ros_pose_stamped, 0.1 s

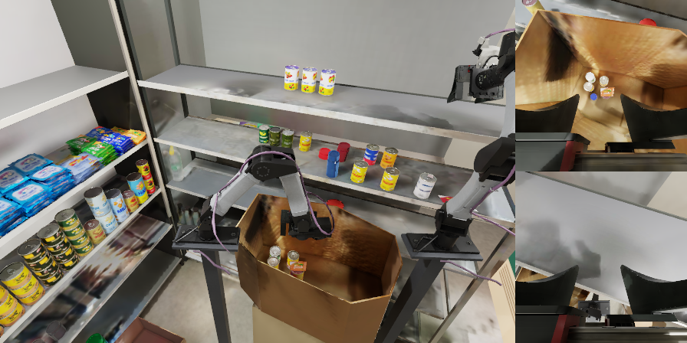R 275 -447 416, 84 -1 -55, -1 -100 0, 87. L 138 76 -93, 83 1 -55, -1 -100 -2, 86. Camera -650 189 779, 80 4 -60, 5 -100 0
right_pose: {position: {x: 0.2749, y: -0.4465, z: 0.4159}, orientation: {x: 0.879, y: -0.002, z: 0.476, w: 0.003}}
right_gripper: {position: 0.0870}
left_pose: {position: {x: 0.1381, y: 0.0763, z: -0.0926}, orientation: {x: -0.882, y: 0.008, z: -0.472, w: 0.007}}
left_gripper: {position: 0.0865}

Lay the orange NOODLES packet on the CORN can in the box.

right_pose: {position: {x: 0.2749, y: -0.4465, z: 0.4160}, orientation: {x: 0.879, y: -0.002, z: 0.477, w: 0.003}}
left_pose: {position: {x: 0.1380, y: 0.0797, z: -0.0893}, orientation: {x: -0.883, y: 0.003, z: -0.469, w: 0.006}}
left_gripper: {position: 0.0869}
